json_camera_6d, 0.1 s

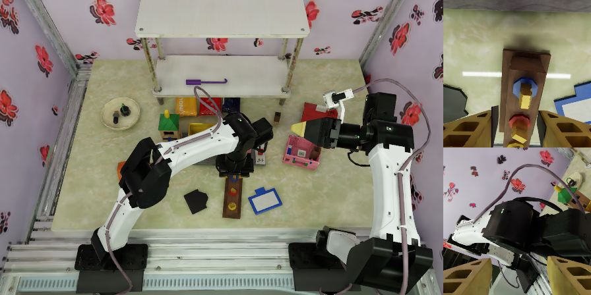R 174 -44 719, -96 -16 22, 23 -5 97, 41. L 35 83 946, -4 51 86, 100 1 4, 32. Camera 952, 0 -49 -87
{"right": {"position": [0.174, -0.044, 0.719], "rotation": [0.148, -0.985, -0.089, 0.228, -0.053, 0.972], "gripper": 0.041}, "left": {"position": [0.035, 0.083, 0.946], "rotation": [-0.009, -0.862, 0.506, 0.999, 0.012, 0.038], "gripper": 0.032}}

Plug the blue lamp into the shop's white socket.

{"right": {"position": [0.173, -0.044, 0.719], "rotation": [0.148, -0.985, -0.089, 0.227, -0.054, 0.972], "gripper": 0.040}, "left": {"position": [0.041, 0.084, 0.960], "rotation": [0.072, -0.872, 0.484, 0.997, 0.065, -0.031], "gripper": 0.032}}
